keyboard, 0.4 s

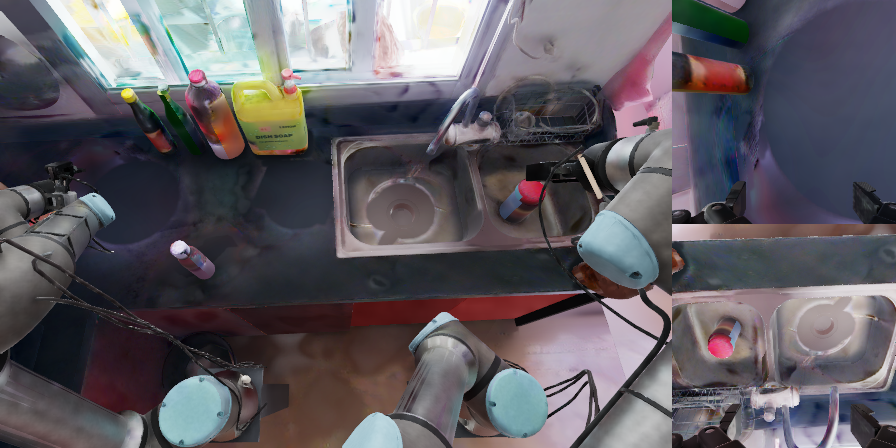R 376 575 342, -3 89 46, -100 -3 -1, 87. L -697 869 492, 5 76 64, -8 65 -76, 87. Camera 987, -2 92 40, 100 2 0

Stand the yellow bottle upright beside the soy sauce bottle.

L> a50 f7 s55 k8 q25 l17
